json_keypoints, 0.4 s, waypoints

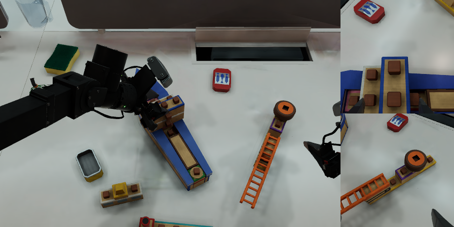R 323 -305 189, 65 40 -64, 53 -85 1, 87. L 437 30 126, 37 -63 -68, -87 -49 -2, 50. Camera -3 -8 719, 57 2 -82, 3 -100 0
{"right": {"points": [244.0, -353.1, 265.8, 294.3, -259.7, 188.2, 350.7, -350.9, 189.2]}, "left": {"points": [392.7, 105.9, 207.4, 406.7, 12.6, 125.3, 468.0, 47.1, 126.7]}}

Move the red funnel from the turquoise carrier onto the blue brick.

{"right": {"points": [244.7, -353.3, 266.7, 293.9, -259.5, 188.3, 351.2, -351.8, 189.1]}, "left": {"points": [390.0, 110.0, 200.0, 400.7, 17.8, 116.1, 462.8, 52.8, 115.8]}}
